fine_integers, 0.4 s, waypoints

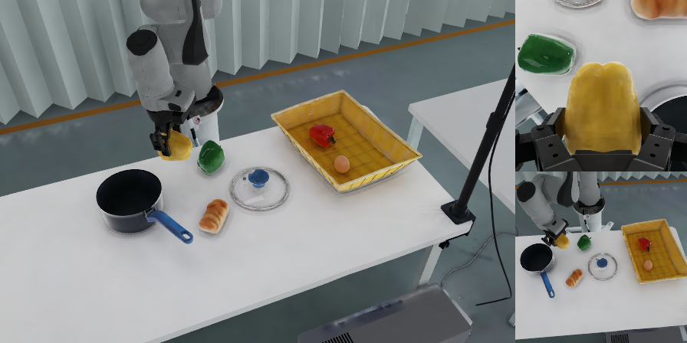R 429 -193 175, -7 11 -99, 73 -67 -13, 67. Camera 1455 -422 1050, -65 31 -69, 43 90 0
42940,-19330,17512,-27575,-12016,360,6706

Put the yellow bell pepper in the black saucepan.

45569,-32586,16321,-27404,-10787,691,2703
